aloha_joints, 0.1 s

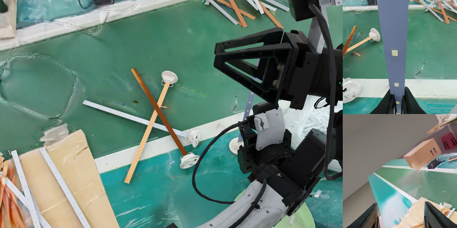R joints -18 67 60 42 -78 67, 296 -152 454, 46 88 11, 77 -34 -54, 43. L joints -65 151 124 -18 -62 -38, 387 -259 86, 94 6 -33, 5 -100 -4, 9. Camera 2 4 848, 51 -15 -84, -32 -95 -3
[-1.140, 2.632, 2.170, -0.309, -1.083, -0.672, 0.09, -0.315, 1.174, 1.041, 0.727, -1.365, 1.161, 0.44]

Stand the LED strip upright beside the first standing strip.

[-1.140, 2.633, 2.161, -0.311, -1.082, -0.672, 0.00, -0.313, 1.174, 1.041, 0.726, -1.365, 1.160, 0.45]
